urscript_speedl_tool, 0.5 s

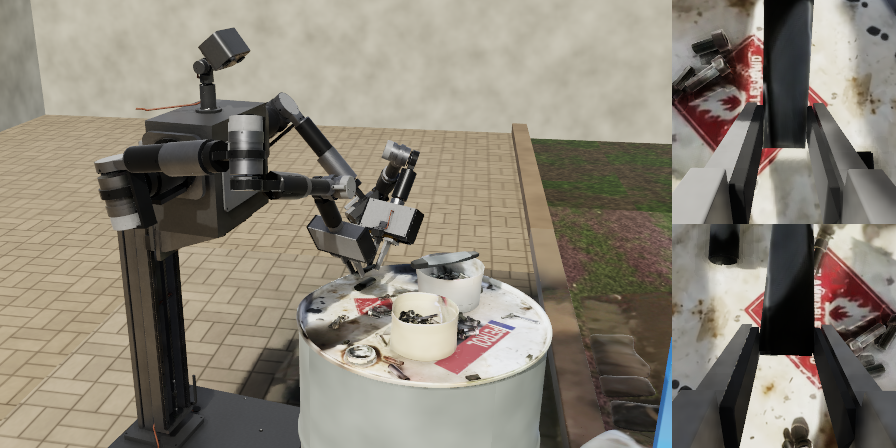R 50 755 1727, 31 87 39, 79 0 -61, 22. L 98 760 1784, -36 82 -45, -78 0 62, 16. Camera 856, 0 34 94, 100 0 0

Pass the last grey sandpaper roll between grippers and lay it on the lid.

speedl(in_tool([0.003, -0.003, -0.012, 0.00, 0.00, 0.01]), a=5) # right
rq_move(119) # right
speedl(in_tool([-0.020, 0.005, -0.004, 0.00, 0.00, -0.01]), a=5) # left
rq_move(255) # left
